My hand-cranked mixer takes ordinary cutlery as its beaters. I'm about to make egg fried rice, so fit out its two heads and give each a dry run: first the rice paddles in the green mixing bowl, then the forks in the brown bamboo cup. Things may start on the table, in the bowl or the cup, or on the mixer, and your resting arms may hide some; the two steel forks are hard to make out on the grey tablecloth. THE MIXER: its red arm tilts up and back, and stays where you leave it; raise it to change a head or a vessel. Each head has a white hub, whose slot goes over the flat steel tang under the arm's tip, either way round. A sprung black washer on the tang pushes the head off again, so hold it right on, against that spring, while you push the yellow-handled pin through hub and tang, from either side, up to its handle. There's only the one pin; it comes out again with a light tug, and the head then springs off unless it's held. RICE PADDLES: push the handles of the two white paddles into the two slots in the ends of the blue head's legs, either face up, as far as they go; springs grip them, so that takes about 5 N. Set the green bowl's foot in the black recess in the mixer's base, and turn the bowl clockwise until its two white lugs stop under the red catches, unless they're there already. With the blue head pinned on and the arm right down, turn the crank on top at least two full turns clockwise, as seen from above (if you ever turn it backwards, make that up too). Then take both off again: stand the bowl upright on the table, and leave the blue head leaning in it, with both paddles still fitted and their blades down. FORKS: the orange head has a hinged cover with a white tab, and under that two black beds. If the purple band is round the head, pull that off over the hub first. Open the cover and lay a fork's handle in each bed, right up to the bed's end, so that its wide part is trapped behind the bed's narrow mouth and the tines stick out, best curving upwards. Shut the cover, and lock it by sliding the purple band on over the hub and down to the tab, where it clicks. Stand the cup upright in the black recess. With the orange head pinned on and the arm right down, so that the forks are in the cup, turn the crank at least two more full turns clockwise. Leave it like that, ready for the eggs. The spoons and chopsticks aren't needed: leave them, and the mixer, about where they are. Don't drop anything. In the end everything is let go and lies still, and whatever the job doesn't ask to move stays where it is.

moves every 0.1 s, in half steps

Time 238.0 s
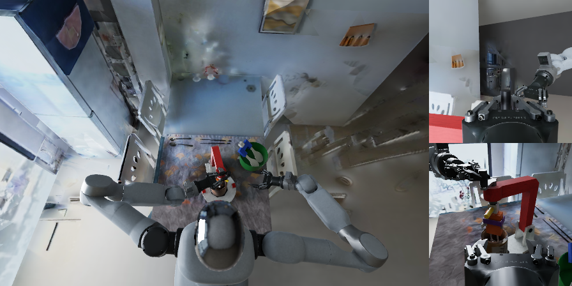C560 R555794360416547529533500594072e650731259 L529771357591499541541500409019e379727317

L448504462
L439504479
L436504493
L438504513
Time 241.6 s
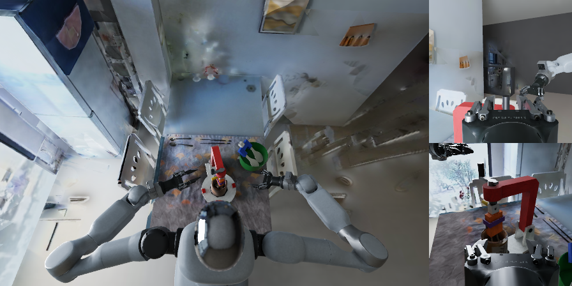C560 R555794360416547529533500594072e650731259 L488762352591500540540500409041e368737249

hold
hold
hold
hold
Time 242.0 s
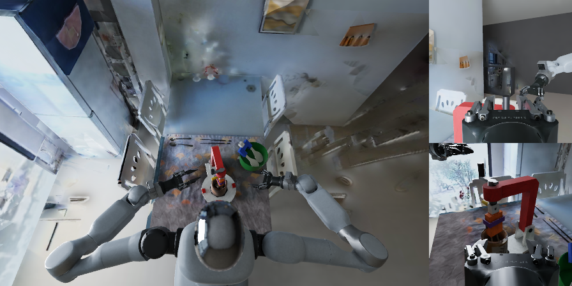C560 R555794360416547529533500594072e650731259 L488762352591500540540500409041e368737249

done
